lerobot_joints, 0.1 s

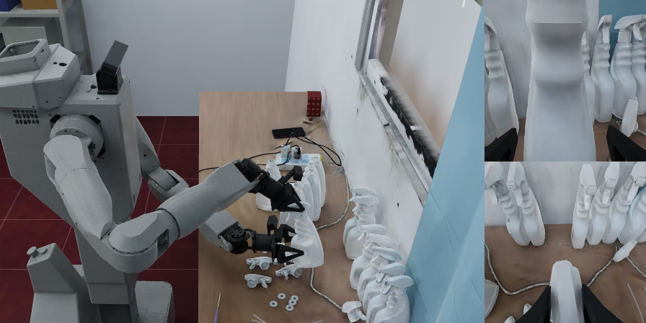R joints -86 -60 90 112 -117 -22 -54, 682 -210 304, 79 5 -61, 6 -100 0, 25. L joints 26 -4 -50 -73 11 1 -39, 696 -207 146, 98 -16 9, -16 -99 -4, 74. Torso joints -370. Base. Camera 539 -1579 1404, -2 83 -56, 100 2 0
{"right_j1.pos": -86.2, "right_j2.pos": -59.9, "right_j3.pos": 89.8, "right_j4.pos": 111.8, "right_j5.pos": -116.6, "right_j6.pos": -22.2, "right_j7.pos": -53.5, "right_grip.pos": 28, "left_j1.pos": 25.6, "left_j2.pos": -4.2, "left_j3.pos": -49.8, "left_j4.pos": -73.3, "left_j5.pos": 11.4, "left_j6.pos": 0.6, "left_j7.pos": -39.3, "left_grip.pos": 83, "t1.pos": -370.0, "forward.pos": 0.0, "left.pos": 0.0, "turn_left.pos": 0.0}

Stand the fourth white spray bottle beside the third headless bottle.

{"right_j1.pos": -86.2, "right_j2.pos": -59.9, "right_j3.pos": 89.8, "right_j4.pos": 111.8, "right_j5.pos": -116.6, "right_j6.pos": -22.2, "right_j7.pos": -53.5, "right_grip.pos": 0, "left_j1.pos": 25.9, "left_j2.pos": -4.2, "left_j3.pos": -49.8, "left_j4.pos": -72.6, "left_j5.pos": 11.5, "left_j6.pos": 0.3, "left_j7.pos": -39.5, "left_grip.pos": 35, "t1.pos": -370.0, "forward.pos": -0.2, "left.pos": 0.1, "turn_left.pos": 0.0}
